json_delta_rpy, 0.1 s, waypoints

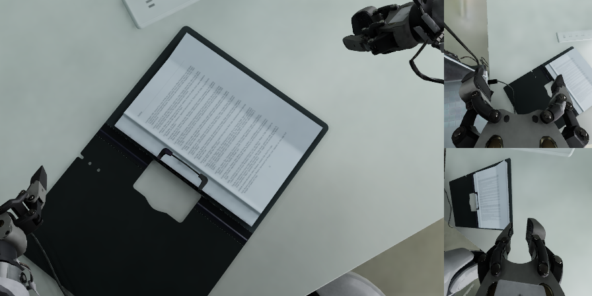R 430 -308 155, 43 48 -77, 37 -87 -33, 27. L 459 247 235, 80 -11 -58, -12 -99 3, 121. Camera 241 28 929, 17 -9 -98, -48 -88 0

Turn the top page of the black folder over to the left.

{"right": {"position": {"x": -9.4, "y": 12.5, "z": -22.5}, "rotation": {"roll": 5.8, "pitch": 10.5, "yaw": 5.4}, "grip": 0.22}}
